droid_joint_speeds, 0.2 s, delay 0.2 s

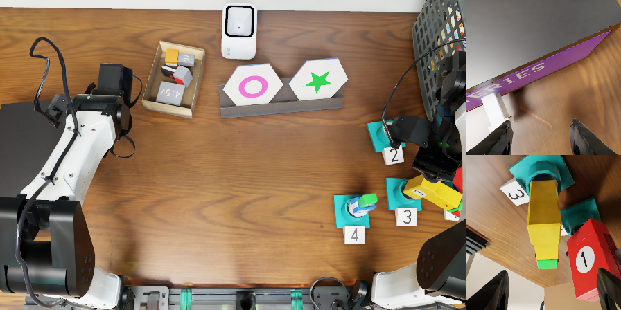R joints -15 97 88 -87 19 -70, 253 -371 195, -17 -30 -94, 84 -54 1, 58. L joints -3 97 67 -48 -32 -70, 341 325 120, 19 53 -82, 94 -34 0, 39. Camera 26 34 900, 33 -2 -94, 0 -100 2

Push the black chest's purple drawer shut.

done
